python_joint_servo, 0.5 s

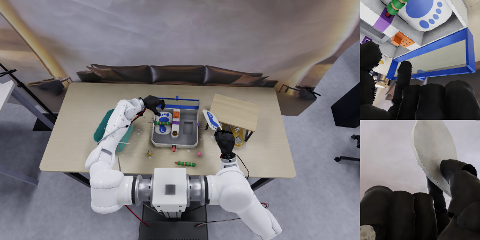R joints -123 -54 82 -106 -66 13 -68, 365 -243 260, 83 52 -21, -45 40 -80, 4, tips -33 -142 189, -14 -144 184, -42 -128 96, -29 -131 86, -8 -124 84. L joints 53 -63 -57 -71 38 -28 -29, 545 77 168, -33 -58 -74, 92 -37 -12, 34, tips -19 131 201, -12 169 187, -28 134 93, -16 135 89, 2 128 78. Camera -147 -24 1279, 49 -2 -87, -2 -100 1
right.servo_j([-2.145, -0.949, 1.432, -1.846, -1.158, 0.225, -1.179])
right.gripper.move(0.004)
right.move_thumb(-0.033, -0.142, 0.189)
right.move_index(-0.014, -0.144, 0.184)
right.move_middle(-0.042, -0.128, 0.096)
right.move_ring(-0.029, -0.131, 0.086)
right.move_little(-0.008, -0.124, 0.084)
left.servo_j([0.930, -1.103, -0.991, -1.240, 0.670, -0.495, -0.515])
left.gripper.move(0.034)
left.move_thumb(-0.019, 0.131, 0.201)
left.move_index(-0.012, 0.169, 0.187)
left.move_middle(-0.028, 0.134, 0.093)
left.move_ring(-0.016, 0.135, 0.089)
left.move_little(0.002, 0.128, 0.078)

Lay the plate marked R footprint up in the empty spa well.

right.servo_j([-2.028, -1.035, 1.285, -1.799, -1.024, -0.014, -1.205])
right.gripper.move(0.000)
right.move_thumb(-0.034, -0.142, 0.190)
right.move_index(-0.014, -0.145, 0.185)
right.move_little(-0.008, -0.124, 0.083)
left.servo_j([0.845, -1.143, -1.069, -1.005, 0.284, -0.742, -0.660])
left.gripper.move(0.036)
